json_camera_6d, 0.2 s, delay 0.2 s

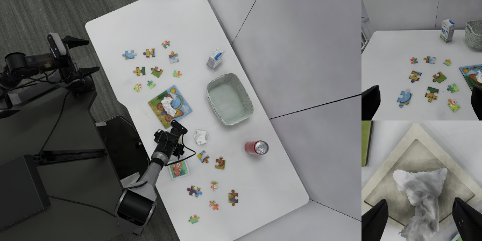R -49 103 1004, -1 14 99, 81 58 -7, 71. L -324 -233 812, 81 -29 51, 40 91 -11, 100. Camera 1032, 1 -12 -99
{"right": {"position": [-0.049, 0.103, 1.004], "rotation": [0.587, -0.801, 0.120, 0.809, 0.583, -0.069], "gripper": 0.071}, "left": {"position": [-0.324, -0.233, 0.812], "rotation": [0.429, -0.295, -0.854, 0.400, 0.910, -0.114], "gripper": 0.100}}

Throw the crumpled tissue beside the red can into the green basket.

{"right": {"position": [-0.050, 0.104, 1.004], "rotation": [0.587, -0.800, 0.121, 0.809, 0.583, -0.070], "gripper": 0.056}, "left": {"position": [-0.324, -0.233, 0.812], "rotation": [0.429, -0.295, -0.854, 0.400, 0.910, -0.114], "gripper": 0.100}}
